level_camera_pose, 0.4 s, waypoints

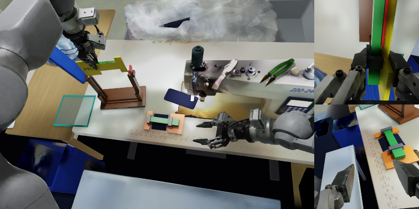R 24 740 247, -85 50 18, 28 14 95, 58. L -335 603 495, -5 100 3, 1 3 -100, 25. Camera 870, -15 88 45, 99 16 0
R506685312415550518528514595058 L416651374495600503501503400025

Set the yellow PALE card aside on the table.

R505683313416552518535525590058 L418653360498600503499503400000
